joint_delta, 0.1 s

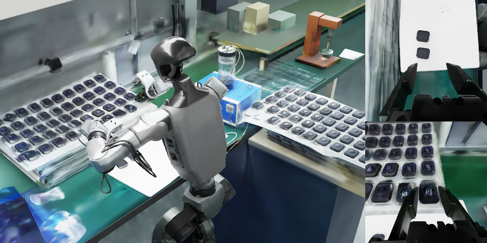R joints -54 -32 15 -8 85 57 -60, 385 -113 147, 79 1 -61, 1 -100 0, 40. L joints -19 78 -9 -28 -22 34 -70, 206 157 104, 3 -54 -84, -100 -7 1, 59. Camera -911 885 1084, 61 -58 -54, -69 -72 0

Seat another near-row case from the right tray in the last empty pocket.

R500500500500500500499488 L500500500500500500500501
